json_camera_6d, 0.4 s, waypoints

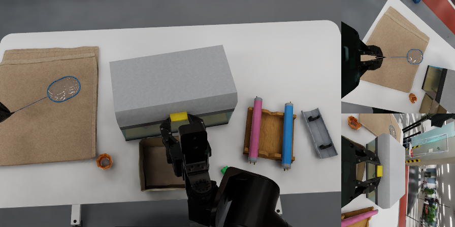R 22 14 743, -14 -60 79, 99 -16 6, 44. L -468 1 831, 34 21 92, 51 78 -37, 6. Camera 824, -1 -41 -91
{"right": {"position": [0.022, 0.014, 0.743], "rotation": [-0.086, -0.785, -0.613, 0.986, -0.156, 0.062], "gripper": 0.044}, "left": {"position": [-0.468, 0.001, 0.831], "rotation": [0.790, -0.594, -0.154, 0.512, 0.776, -0.368], "gripper": 0.006}}

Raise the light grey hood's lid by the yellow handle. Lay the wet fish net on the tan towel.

{"right": {"position": [0.021, 0.005, 0.732], "rotation": [-0.084, -0.776, -0.626, 0.986, -0.156, 0.061], "gripper": 0.037}, "left": {"position": [-0.467, 0.010, 0.856], "rotation": [0.791, -0.591, -0.159, 0.508, 0.780, -0.366], "gripper": 0.000}}
